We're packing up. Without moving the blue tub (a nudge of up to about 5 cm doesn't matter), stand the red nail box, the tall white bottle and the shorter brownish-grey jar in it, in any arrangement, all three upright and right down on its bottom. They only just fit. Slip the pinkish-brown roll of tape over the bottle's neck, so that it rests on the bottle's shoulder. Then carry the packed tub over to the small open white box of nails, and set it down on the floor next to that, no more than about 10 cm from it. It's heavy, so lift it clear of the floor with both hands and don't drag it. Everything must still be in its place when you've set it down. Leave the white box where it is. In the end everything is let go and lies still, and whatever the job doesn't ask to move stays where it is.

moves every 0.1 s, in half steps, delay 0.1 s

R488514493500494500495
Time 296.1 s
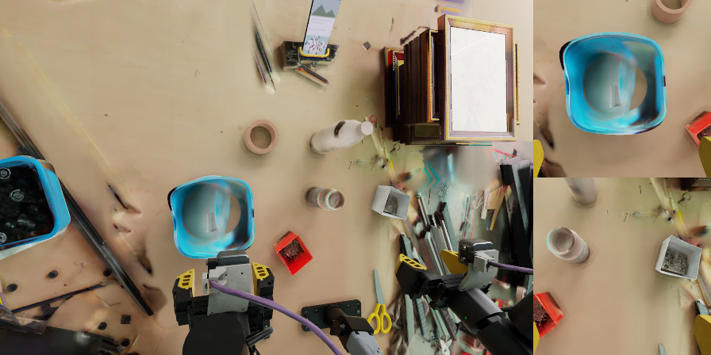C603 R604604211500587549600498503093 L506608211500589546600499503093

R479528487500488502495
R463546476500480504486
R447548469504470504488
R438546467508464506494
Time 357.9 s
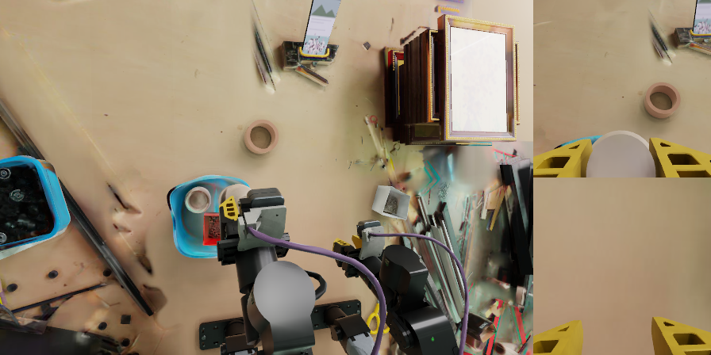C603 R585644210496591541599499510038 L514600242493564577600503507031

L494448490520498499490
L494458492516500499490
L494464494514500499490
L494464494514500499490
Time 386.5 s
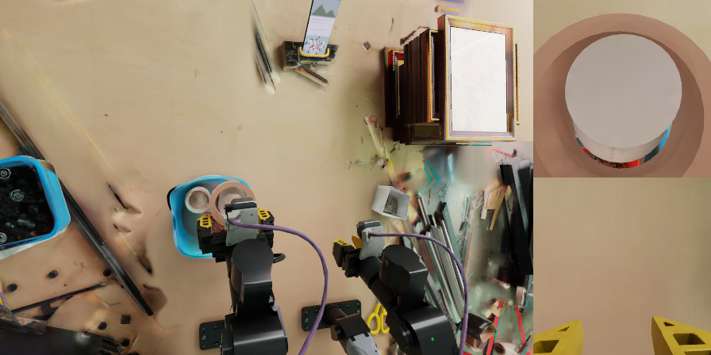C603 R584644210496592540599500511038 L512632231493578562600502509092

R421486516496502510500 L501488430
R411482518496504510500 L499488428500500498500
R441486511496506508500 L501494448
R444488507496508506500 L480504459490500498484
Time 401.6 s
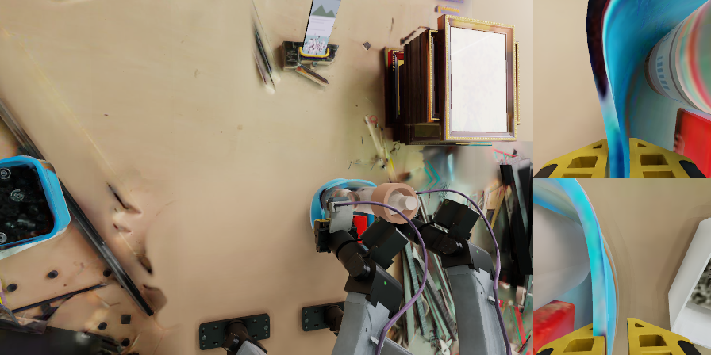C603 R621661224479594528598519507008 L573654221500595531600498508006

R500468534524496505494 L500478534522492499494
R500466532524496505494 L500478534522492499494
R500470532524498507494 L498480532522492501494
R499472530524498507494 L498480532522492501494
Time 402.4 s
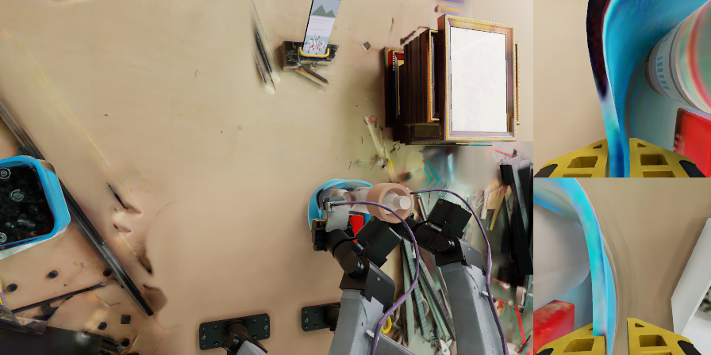C603 R621665224479594528598519507008 L573658221500595531600497508006

R500470532524498505494 L498478534522492501494
R500470532524498505494 L498480534522492501494
R500472532524498505494 L500482534522492501494
R499478530522498507494 L498486532520492501494
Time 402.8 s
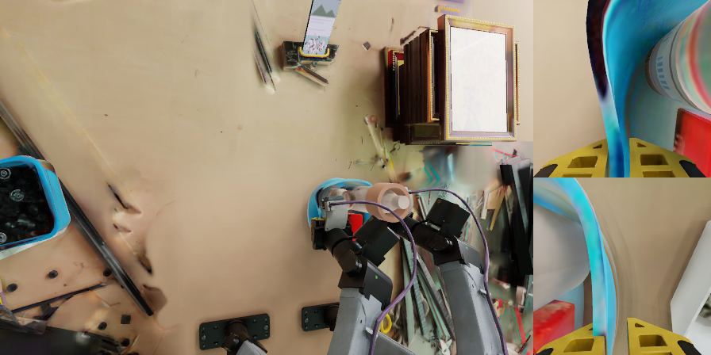C603 R621666225480593529598519508008 L573659221500595532600497508006

R499482528522498507494 L499490530520492501494
R499484526520498507494 L499490530518492501494
R497490524520498507494 L497492528518492501494
R500500500500500500494 L500500500500500500494
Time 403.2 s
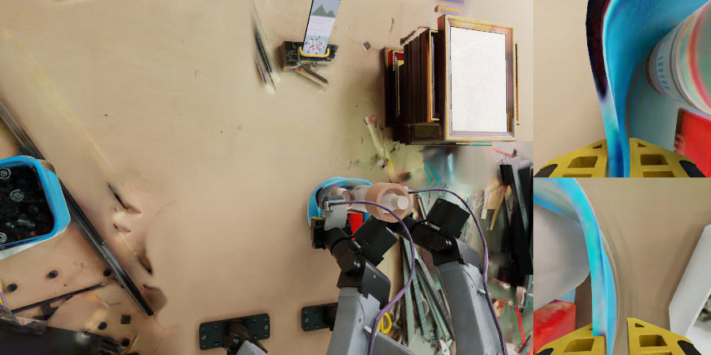C603 R621666226480593531598519508008 L573660222501594534600496508006

hold
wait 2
R502500500500500500526 L498498502502500500526
R502500500500500500526 L498498502502500500526
R502500500500500500518 L500498502502500500518
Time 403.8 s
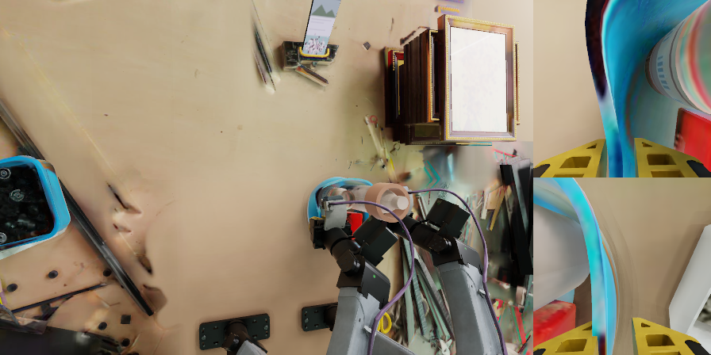C603 R621666226480593531598519508023 L574660221501594533600496508021

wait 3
R504486494 L498484498
R507474488 L496470492
R513438477 L495436478
R522402467 L494400466
R534376450502500498507 L487368447504498500506
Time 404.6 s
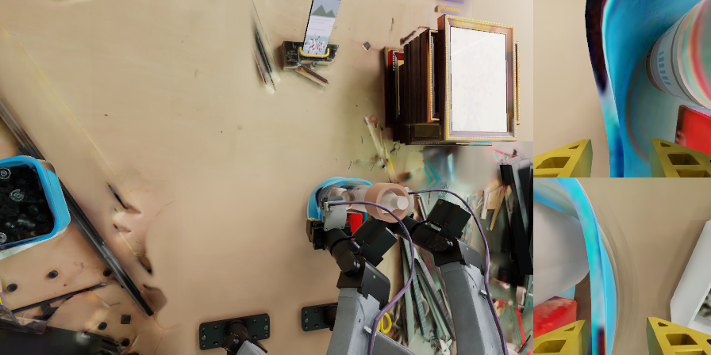C603 R622664225479593530598520507032 L573659220500595532600497508031

R535364432504496498507 L477356435506498498506
R536376410502494500515 L454374414502496500515
R535392398500492502511 L437398401500496504512
R520420409500490504514 L440428415500496506515
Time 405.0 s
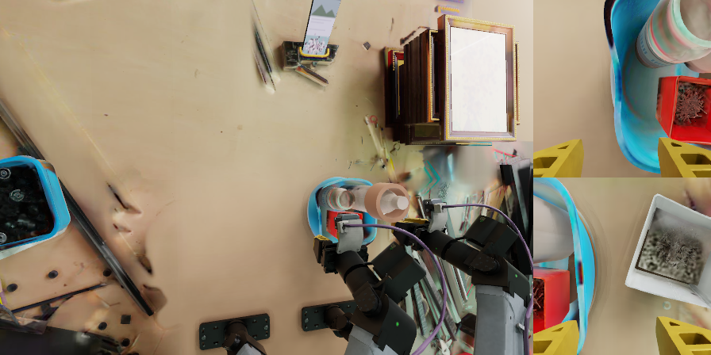C603 R632648217483593532599517504047 L572641211504594535600493507045

R503438430500488504509 L449450435500496508509
R490448451502488504500 L456474452498496510500
R488450465504488504500 L462486464497494512500
R491452472506492502500 L465486468500496510500
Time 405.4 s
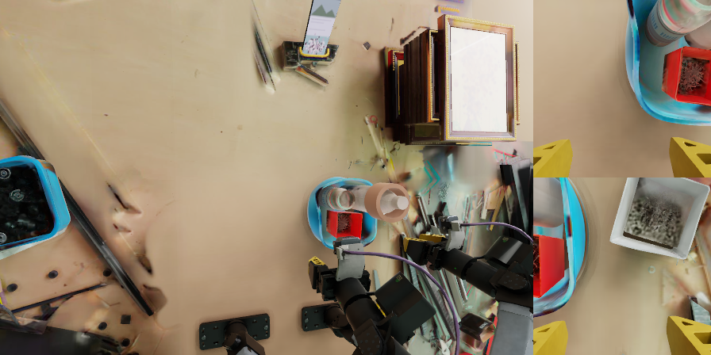C603 R637643208481594529598518504058 L568634203505594534599493507056

R491454476508494500500 L467482472502496508500
R491456476508494500500 L467478474504496506500
R491454476508494500500 L469478476504496506500
R493452478508494500500 L469480476504496506500
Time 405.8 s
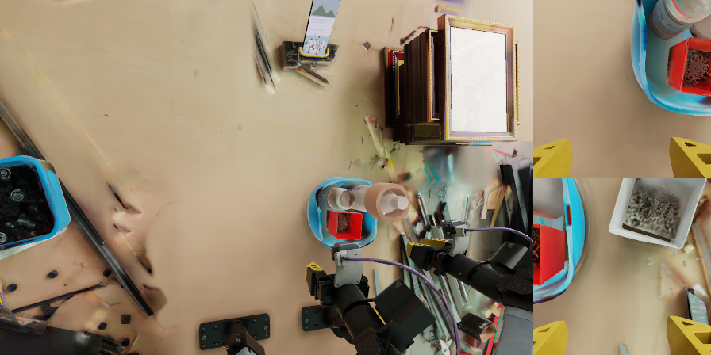C603 R638642205480594529598519505058 L566632200504594533600493507056

R491454482508496500500 L473484481504496506500
R487458487508496500500 L475486485504496506500
R485462489506496500500 L479488489504498506500
R484462491506496500500 L478490491504498506500
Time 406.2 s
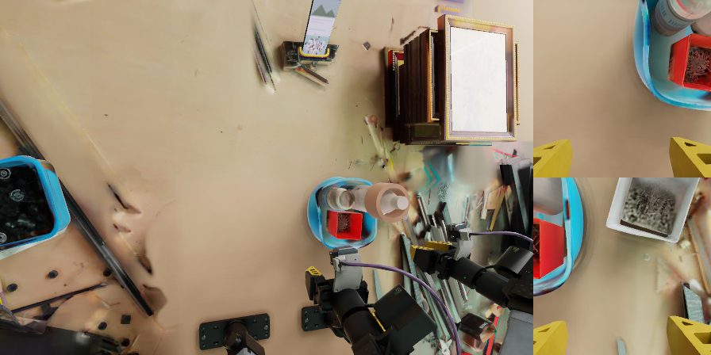C603 R639641203480594529598519506058 L565631198504594533599493508056

R484462491508496500500 L478490491504498506500
R484464491508496500500 L478490491504498506500
R484466491508496500500 L480488491504498506500
R484466491506496500500 L480488491506498506500
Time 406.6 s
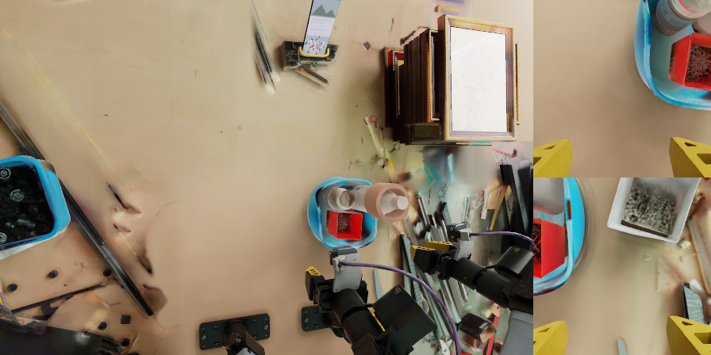C603 R639640203480593529598519506058 L565632198504595532599493508056

R484466491506496500500 L482488493504498506500
R484466491506498500500 L484492495504498506500
R484466491506498498500 L486492495504498506500
R486466491506498498500 L486492497504498504500
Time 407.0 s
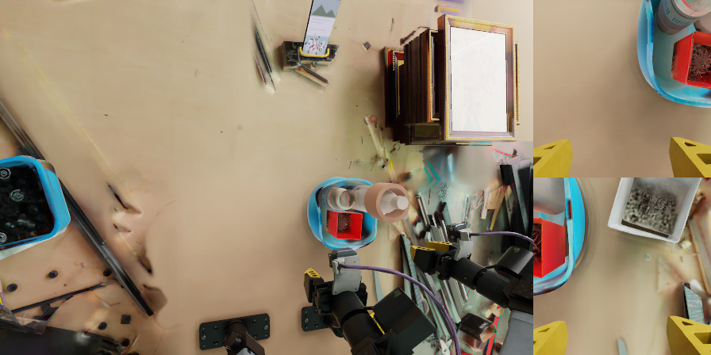C603 R639640203479593529598520506058 L564631198503594533600494507056

R486466491506498500500 L488492497504498504500
R486466491506498500500 L488492497504498504500
R486466491506498498500 L488492497504498504500
R486466491506498498500 L488492497504498504500
R486466491506496498500 L488492497504498504500
R486466491506498500500 L488492497
R486466491506498500500 L492494498
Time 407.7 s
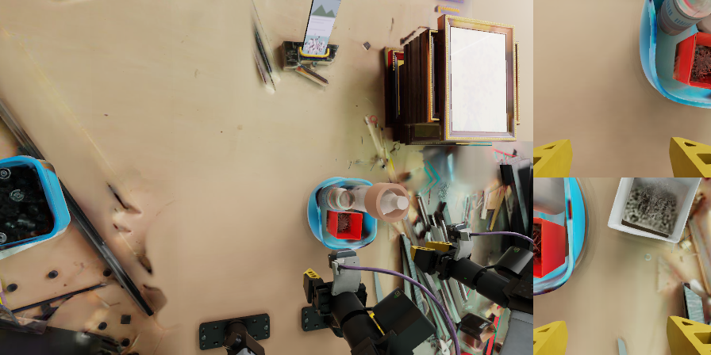C603 R639640203479593529598520506058 L563631198502594533600495508056

R486466491506498498500 L494496498
R486466491506498498500 L498498500
R484466491506496500500
R486466491506498500500
R486466491506498498500
R486466491506498498500
R486466491506498500500
R486466491506498498500
R486466491506498498500
R486466491506498500500
R486466491506498498500
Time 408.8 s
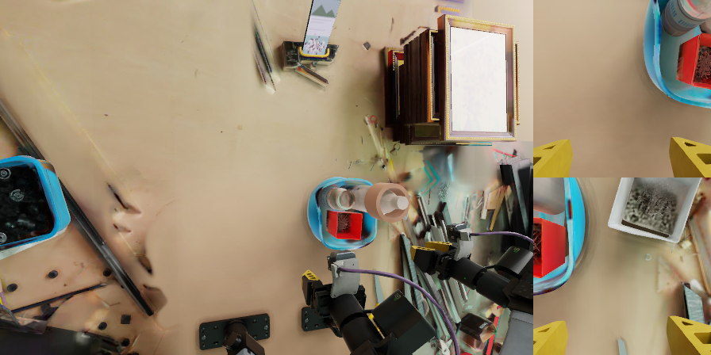C603 R639640203479593529598520506058 L562630197501594534600496508056

R486466491506496498500
R486466491506498498500
R486466491506498498500
R486466491506498498500
R486466491506498498500
R486466491506498498500
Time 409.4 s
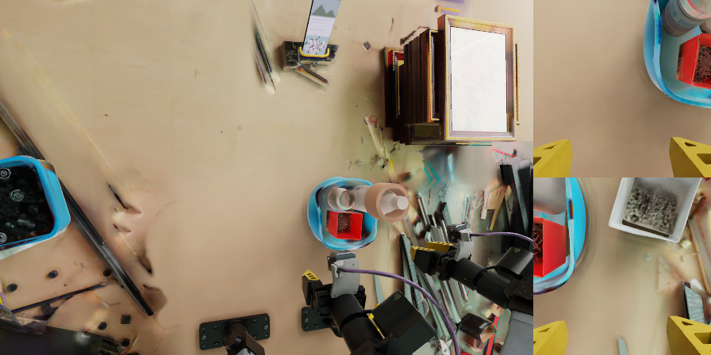C603 R639640203480593529598519506058 L562630197501594534600496508056

done
